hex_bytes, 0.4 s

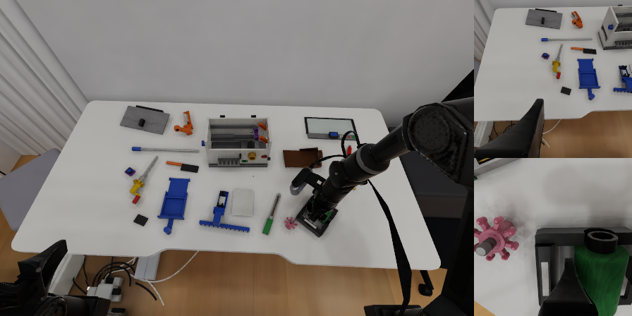R 237 658 249, -1 100 1, 65 0 76, 52. L -305 344 72, 3 65 76, 100 2 -5, 100. Camera 684, 0 84 54, 100 0 0

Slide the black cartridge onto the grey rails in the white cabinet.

7DA98560A7F68B46F09E9800800800800800800000
